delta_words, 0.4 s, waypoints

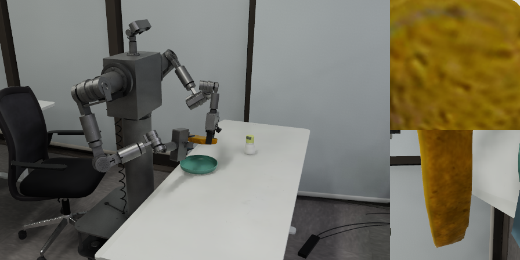R -23 713 1776, 49 21 85, -10 98 -18, 56. L 79 726 1826, -11 98 -18, -20 -20 -96, 65. Camera 877, 0 34 94, 100 0 0

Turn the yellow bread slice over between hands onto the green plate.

R right 27 down 9 away 47 tipaway 0 open 1 L close 2
